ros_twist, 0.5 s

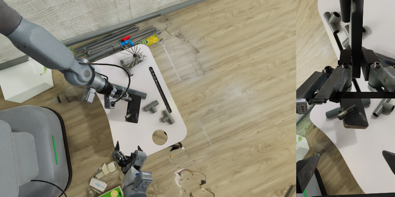R 471 -53 210, -3 67 -74, 79 -44 -43, 95. L 526 134 126, 57 -40 -72, -68 27 -68, 12. Camera 568 -12 1019, 4 16 -99, 97 -24 0

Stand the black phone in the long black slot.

right_twist: {linear: {x: 0.004, y: -0.023, z: 0.008}, angular: {x: 0.00, y: 0.00, z: 0.00}}
right_gripper: {position: 0.095}
left_twist: {linear: {x: 0.145, y: 0.080, z: -0.042}, angular: {x: 0.08, y: 0.90, z: 0.61}}
left_gripper: {position: 0.000}
